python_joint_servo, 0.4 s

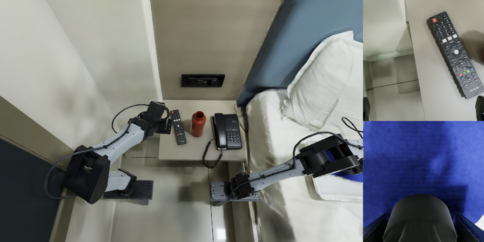R joints -77 129 123 -82 2 1, 94 -664 219, -3 -4 -100, -98 -20 4, 59. L joints -27 74 40 -24 -10 -15, 289 115 183, 54 -9 -84, -16 -99 0, 98. Camera -143 8 1012, 47 0 -88, 2 -100 1
right.servo_j([-1.348, 2.253, 2.148, -1.436, 0.036, 0.020])
right.gripper.move(0.059)
left.servo_j([-0.473, 1.288, 0.695, -0.420, -0.170, -0.259])
left.gripper.move(0.098)

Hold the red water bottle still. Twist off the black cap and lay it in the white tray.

right.servo_j([-1.354, 2.265, 2.177, -1.442, 0.004, 0.004])
right.gripper.move(0.018)
